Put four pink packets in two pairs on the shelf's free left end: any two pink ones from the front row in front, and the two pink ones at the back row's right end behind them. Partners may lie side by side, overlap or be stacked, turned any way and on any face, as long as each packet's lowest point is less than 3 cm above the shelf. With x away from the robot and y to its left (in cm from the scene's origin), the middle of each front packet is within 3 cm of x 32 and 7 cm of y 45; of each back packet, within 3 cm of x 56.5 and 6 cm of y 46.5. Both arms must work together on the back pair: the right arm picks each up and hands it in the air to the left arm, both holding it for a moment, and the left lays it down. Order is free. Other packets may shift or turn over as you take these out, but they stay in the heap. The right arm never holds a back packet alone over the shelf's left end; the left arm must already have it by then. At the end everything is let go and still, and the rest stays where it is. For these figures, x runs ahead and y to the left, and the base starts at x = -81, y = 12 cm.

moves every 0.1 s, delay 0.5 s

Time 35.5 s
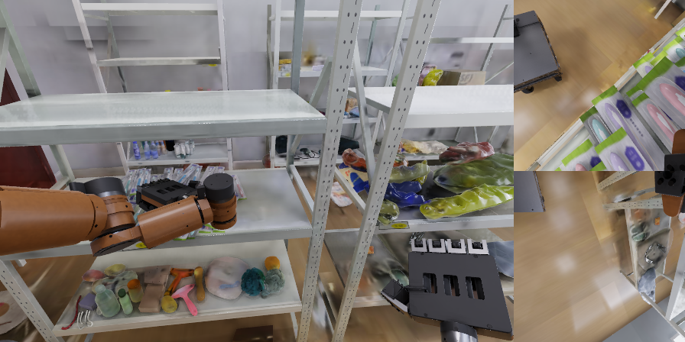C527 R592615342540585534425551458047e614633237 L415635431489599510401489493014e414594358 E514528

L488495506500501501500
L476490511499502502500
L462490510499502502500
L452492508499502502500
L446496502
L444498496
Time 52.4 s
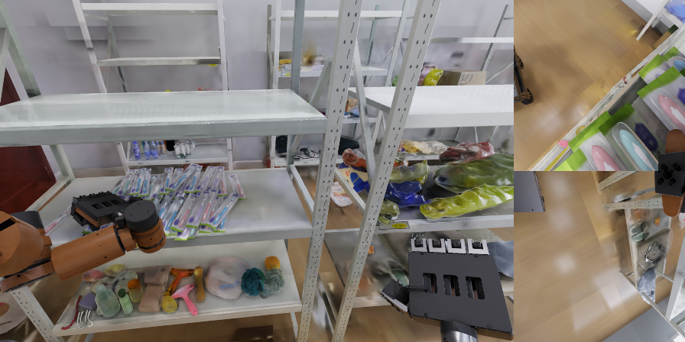C527 R592615342540585534425551458047e614633237 L359646425475597507403476493024e364613349 E514528

hold
hold
hold
hold
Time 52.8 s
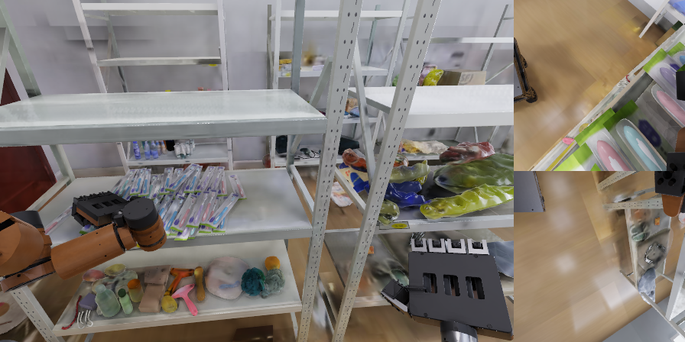C527 R592615342540585534425551458047e614633237 L360646425478597506403478493001e364612349 E514528

hold
L500496500
L500493500
L499489500
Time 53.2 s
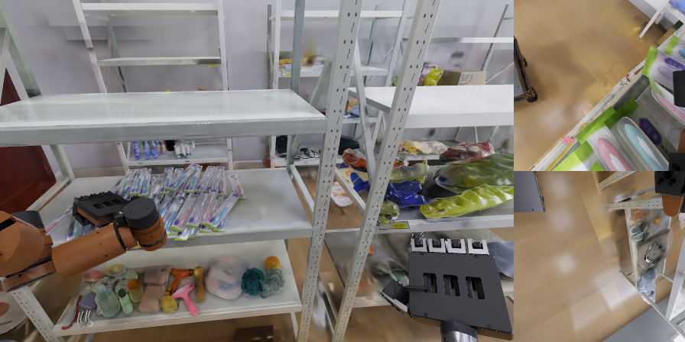C527 R592615342540585534425551458047e614633237 L361646425478597506403479493000e364612349 E514528

L497486500
L492485499
L488486498
L490489499
L492492499
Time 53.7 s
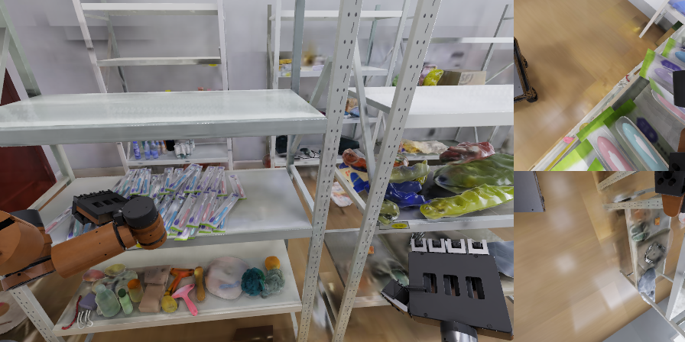C527 R592615342540585534425551458047e614633237 L361644425478597506403479493000e364612350 E514528

L496496499
hold
hold
hold
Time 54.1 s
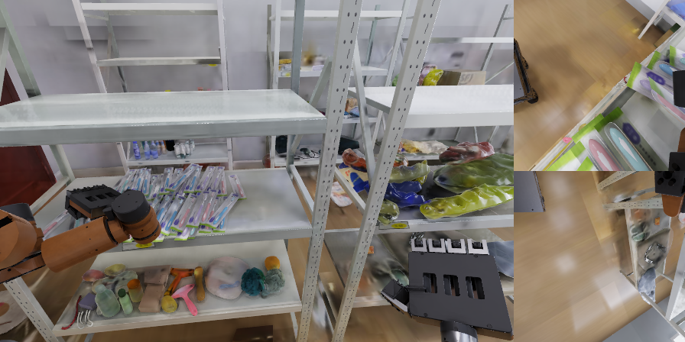C527 R592615342540585534425551458047e614633237 L357638425478597506403479493000e359608351 E514528

L490500499500501499500
L481501498
L469500497499502500500
L460500496499503500500
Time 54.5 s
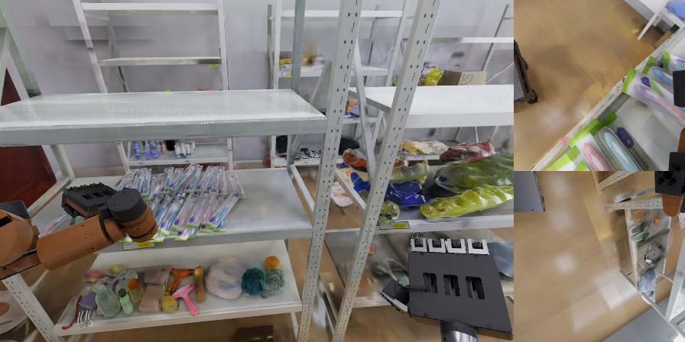C527 R592615342540585534425551458047e614633237 L356637425478597507403479493000e356607352 E514528

L456500495499503501500
L455499495499503502500
L455497496499503502500
L455498495499503502500
L455498495499503502500
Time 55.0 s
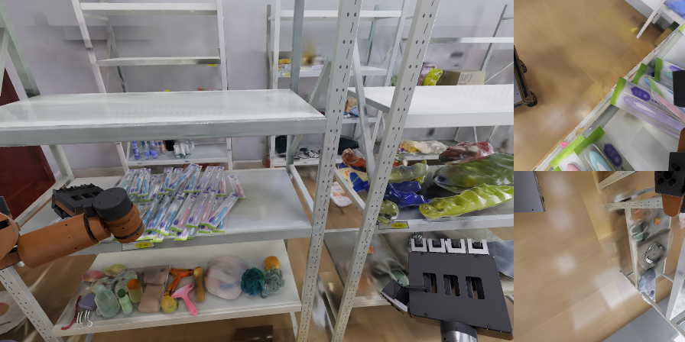C527 R592615342540585534425551458047e614633237 L346638424481598507402481496000e347600351 E514528

L456499495498503502500
L455499495499502502500
L457498494499502501500
L466502495
